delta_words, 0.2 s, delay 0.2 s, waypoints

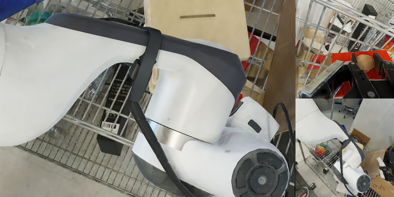R 87 840 248, -11 91 40, -99 -8 -8, 33. Camera 888, 0 93 36, 100 0 0

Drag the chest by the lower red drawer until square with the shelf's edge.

R left 100 up 10 near 10 tipnear 2 cw 23 tipleft 2 close 33
